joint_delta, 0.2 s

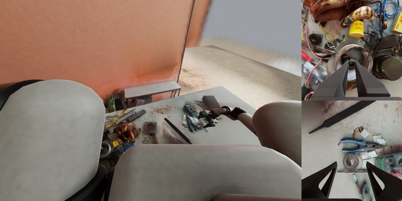R joints -7 53 -10 -77 -16 -27 -77, 435 -345 63, -8 43 -90, 99 17 0, 79. L joints -34 83 -87 -94 30 0 -13, 248 381 46, 18 -23 -96, -80 -60 0, 17. Torso joints 689. Base. Camera 63 60 691, 70 0 -72, 0 -100 1

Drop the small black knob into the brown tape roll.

R500500500500500500500501 L500500500500500500501514 B500500500
